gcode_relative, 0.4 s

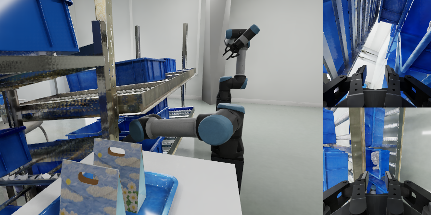R 21 -240 334, 69 0 -72, -72 0 -69, 32. L 855 266 -179, 52 -85 -2, -32 -18 -93, 35. Camera 59 1494 346, 28 -92 -26, -96 -29 0

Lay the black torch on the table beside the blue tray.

T1 G91 G1 X0.0 Y0.0 Z0.0 A0.0 B0.0 C0.0 S31.5
T2 G91 G1 X-18.1 Y17.5 Z-65.2 A4.5 B2.7 C3.2 S35.3
